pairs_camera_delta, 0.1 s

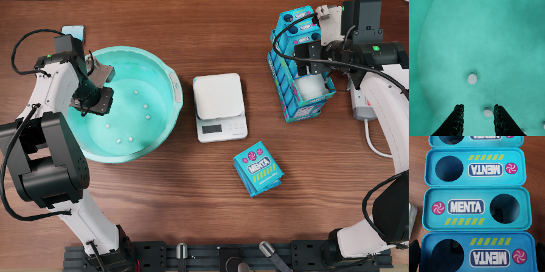R 253 -194 797, -15 -29 94, 96 -27 7, 88. L -272 -73 920, 6 25 97, 97 20 -11, 22. Camera 903, -2 -30 -95

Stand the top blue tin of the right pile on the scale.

R: position x=-1 y=-12 z=-38 rotation rx=+0.2 ry=-0.4 rz=+0.0 grip=+1 | L: position x=+24 y=-20 z=-58 rotation rx=+0.3 ry=+4.3 rz=-7.8 grip=+4
